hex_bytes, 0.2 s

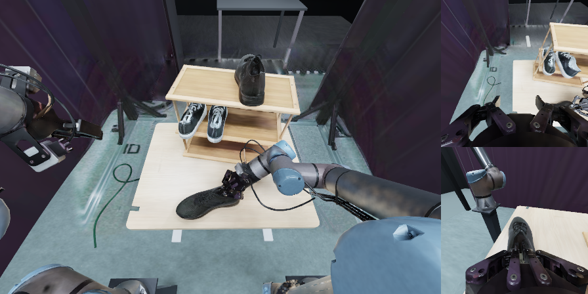R 5 661 269, -73 64 -25, -32 1 95, 9. L -354 337 291, -1 88 47, 100 1 0, 85. Camera 746, 1 79 61, 100 -1 0

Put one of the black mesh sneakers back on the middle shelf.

85E8037AE80080080071280080080080080080007B
